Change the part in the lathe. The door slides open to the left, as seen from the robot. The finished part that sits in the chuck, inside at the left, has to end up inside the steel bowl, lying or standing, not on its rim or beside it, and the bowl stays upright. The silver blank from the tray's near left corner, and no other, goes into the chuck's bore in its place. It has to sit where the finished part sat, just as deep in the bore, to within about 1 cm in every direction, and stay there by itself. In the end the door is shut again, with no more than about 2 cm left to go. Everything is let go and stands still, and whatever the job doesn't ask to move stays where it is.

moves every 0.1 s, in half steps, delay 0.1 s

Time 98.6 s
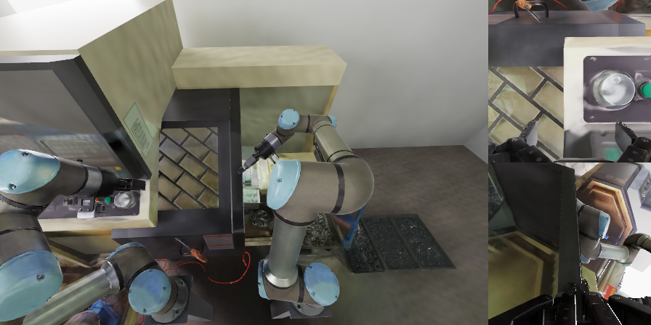C548 R493660379425535443502416445008 L404630339500587549400501498087

R533498507
R533498507
R533498507
R535498507
R535498507
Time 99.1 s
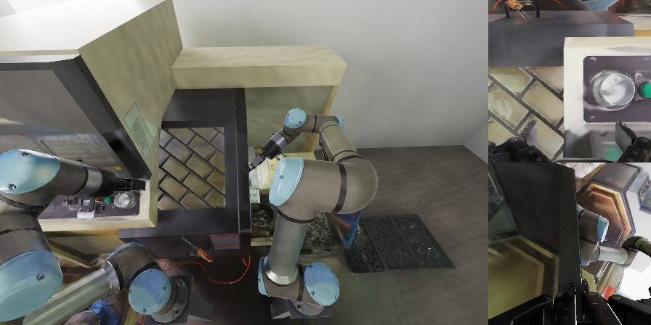C548 R501660379425535444502417445008 L404630339500587549400501498087

R533498507
R533498509
R533498509
R533498509
R533498509
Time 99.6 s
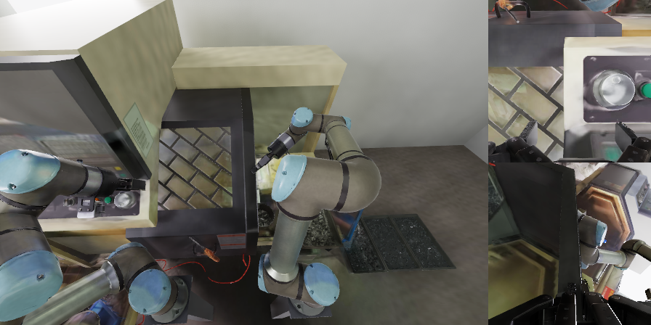C548 R509660380425535444502417445008 L404630339500587549400501498087

R533498509
R533498509
R533498509
R533498507
R535498507
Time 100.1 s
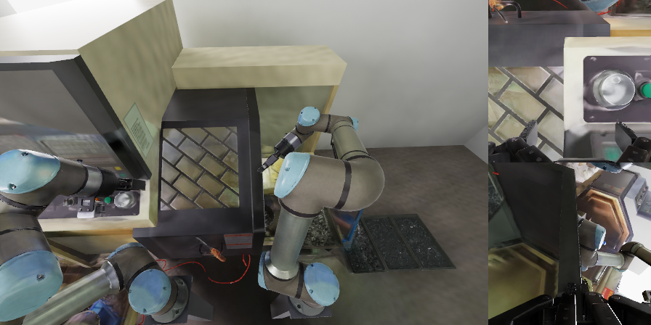C548 R515660380425535443502417445008 L404630339500587549400501498087

R535498507
R533498509
R531498508
R533498509
R533498509
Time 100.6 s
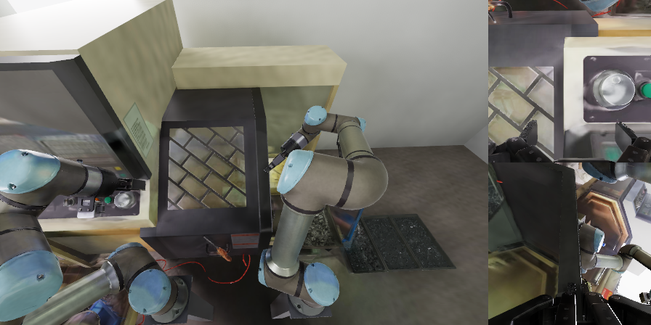C548 R523660380425535443502417445008 L404630339500587549400501498087

R535498507
R533498509
R533498507
R500500500500500500493
R500500500
